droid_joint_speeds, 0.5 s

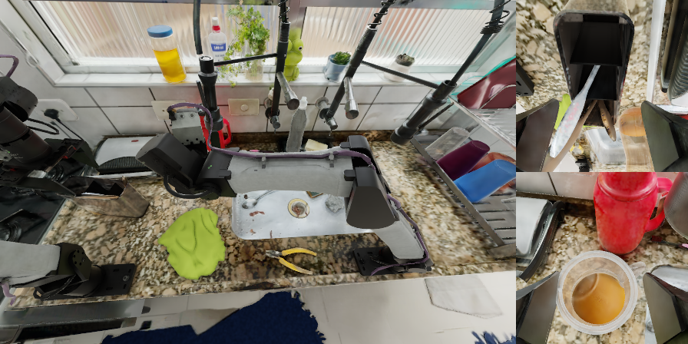R joints 76 137 121 -17 61 31, 284 141 182, 95 18 -26, 18 -98 -3, 86. L joints 16 82 72 -80 -2 -66, 219 432 163, 0 3 -100, 99 -14 -1, 87. Camera -83 0 561, 60 -7 -79, -7 -100 3

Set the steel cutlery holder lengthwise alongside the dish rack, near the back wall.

[0.00, 0.00, -0.01, 0.01, 0.00, -0.01, 0.00, 0.00, 0.00, 0.00, 0.00, 0.00, 0.00, 0.00]
